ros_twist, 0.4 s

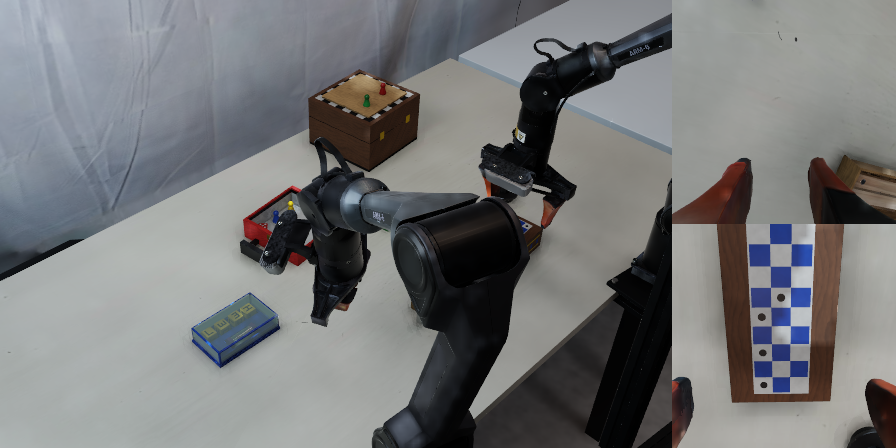R 221 -203 84, 1 2 -100, 100 3 1, 91. L 246 174 128, 18 -26 -95, 40 -86 31, 29. Camera -301 715 870, 56 -54 -63, -70 -72 0

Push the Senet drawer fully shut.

right_twist: {linear: {x: 0.000, y: -0.002, z: 0.000}, angular: {x: 0.00, y: 0.00, z: 0.00}}
right_gripper: {position: 0.092}
left_twist: {linear: {x: -0.017, y: -0.057, z: -0.024}, angular: {x: -0.26, y: 0.30, z: 0.57}}
left_gripper: {position: 0.030}
